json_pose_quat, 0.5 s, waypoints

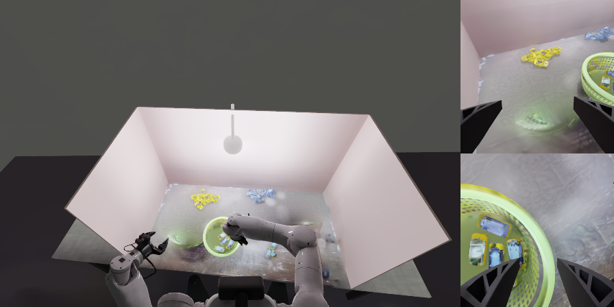R 389 7 113, 8 -8 -99, -66 -75 1, 41. L 366 411 229, 76 -31 -56, -39 -92 -3, 90. Camera -52 13 1322, 68 2 -73, 1 -100 -2
{"right": {"position": [0.389, 0.007, 0.113], "rotation": [0.023, 0.933, -0.355, 0.050], "gripper": 0.041}, "left": {"position": [0.366, 0.411, 0.229], "rotation": [0.082, 0.865, -0.184, 0.459], "gripper": 0.090}}

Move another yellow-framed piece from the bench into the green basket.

{"right": {"position": [0.348, -0.132, 0.091], "rotation": [0.044, 0.936, -0.332, 0.110]}}
